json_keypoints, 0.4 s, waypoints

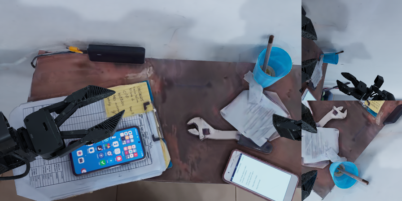R 390 -219 121, 40 34 -85, 70 -71 4, 75. L 359 116 158, 51 -86 -7, -86 -51 0, 40. Camera 163 39 775, 32 2 -95, 6 -100 0
{"right": {"points": [341.9, -259.1, 223.7, 356.3, -184.9, 119.1, 422.8, -252.4, 123.4]}, "left": {"points": [297.8, 219.3, 165.8, 332.8, 100.9, 157.9, 384.4, 131.4, 158.0]}}

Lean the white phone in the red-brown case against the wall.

{"right": {"points": [253.3, -234.4, 178.6, 217.4, -190.6, 59.4, 317.6, -236.0, 63.4]}, "left": {"points": [297.7, 219.4, 165.7, 332.7, 101.1, 157.8, 384.3, 131.5, 157.9]}}
